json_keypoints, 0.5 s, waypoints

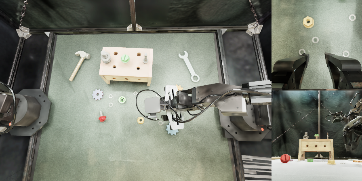R 5 -125 60, -7 32 -94, 99 10 -4, 30. L 0 335 260, -1 -20 -98, 100 -1 -1, 49. Camera -58 -45 645, 25 5 -97, 2 -100 -5
{"right": {"points": [13.4, -163.8, 173.7, -19.7, -127.7, 61.3, 30.4, -122.4, 59.5]}, "left": {"points": [0.7, 358.9, 377.8, 33.9, 334.9, 259.9, -34.7, 335.4, 260.4]}}

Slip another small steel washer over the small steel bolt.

{"right": {"points": [-30.2, -166.5, 142.3, -63.3, -130.2, 29.9, -12.9, -125.1, 28.1]}, "left": {"points": [0.5, 359.2, 377.7, 34.1, 335.1, 259.8, -35.3, 335.7, 260.3]}}
